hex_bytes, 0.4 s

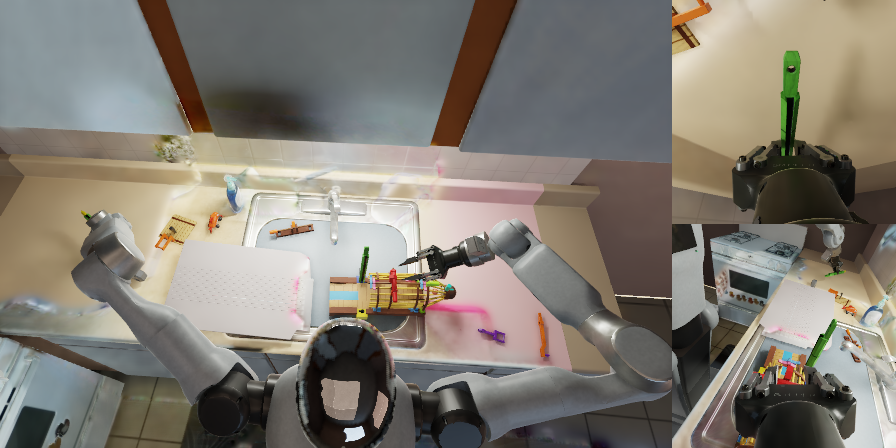R 197 1004 458, -81 59 -2, -16 -20 97, 37. L -776 1141 670, -55 72 43, -62 -1 -79, 19. Camera 1228, 1 85 52, 100 -1 0

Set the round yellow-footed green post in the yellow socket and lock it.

8A081C7E284F69B6D8A179267516207C67FF787FFF
